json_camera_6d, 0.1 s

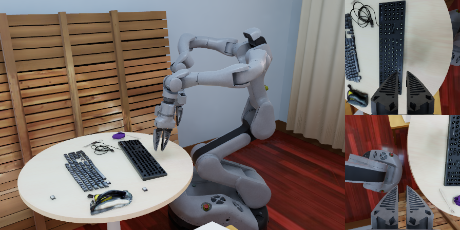R 14 51 1986, -6 95 31, -91 7 -40, 27. L -67 167 1670, -19 95 23, 87 6 49, 28. Base. Camera 809, 0 -94 -34
{"right": {"position": [0.014, 0.051, 1.986], "rotation": [0.402, 0.306, -0.863, -0.914, 0.074, -0.400], "gripper": 0.027}, "left": {"position": [-0.067, 0.167, 1.670], "rotation": [-0.455, -0.298, 0.839, 0.869, 0.058, 0.492], "gripper": 0.028}, "base": [0.000, 0.000, 0.000]}

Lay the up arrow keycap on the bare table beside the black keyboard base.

{"right": {"position": [0.015, 0.051, 1.986], "rotation": [0.402, 0.305, -0.863, -0.914, 0.074, -0.399], "gripper": 0.026}, "left": {"position": [-0.067, 0.167, 1.670], "rotation": [-0.455, -0.298, 0.840, 0.869, 0.059, 0.491], "gripper": 0.028}, "base": [0.010, 0.000, -0.006]}
